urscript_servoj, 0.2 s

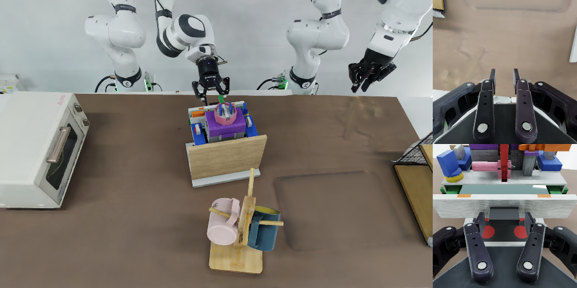R joints -17 -50 71 -151 -73 174 128, 346 -14 170, 89 17 -41, 19 -98 0, 58. L joints -19 -28 11 -124 5 97 -10, 410 430 316, 0 0 -100, 11 -99 0, 28. Camera 1031 -35 884, -58 3 -81, 1 100 2
servoj([-0.2972, -0.8665, 1.2374, -2.6370, -1.2770, 3.0432, 2.2411]) # right
rq_move(89) # right
servoj([-0.3351, -0.4945, 0.1918, -2.1663, 0.0855, 1.6974, -0.1811]) # left
rq_move(173) # left

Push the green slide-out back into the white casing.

servoj([-0.3367, -0.8519, 1.2541, -2.6151, -1.2902, 3.0514, 2.2382]) # right
rq_move(87) # right
rq_move(174) # left
